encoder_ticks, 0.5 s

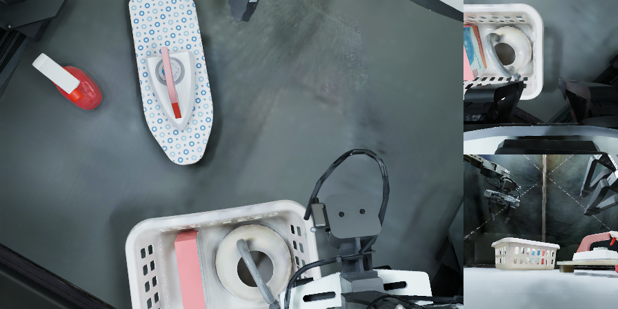R joints 40 21 16 -66 89 55, -71 -79 150, 85 41 -34, -40 7 -91, 48. L joints 35 -3 9 0 83 87, 198 194 205, 0 1 -100, -60 80 0, 47. Camera 149 23 759, -6 -3 -100, -48 88 0
2499,2292,2235,1297,3058,2671,48,2441,2018,2156,2052,2997,3034,47

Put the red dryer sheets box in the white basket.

2499,2292,2235,1297,3058,2671,48,2434,2002,2173,2052,2994,3030,48
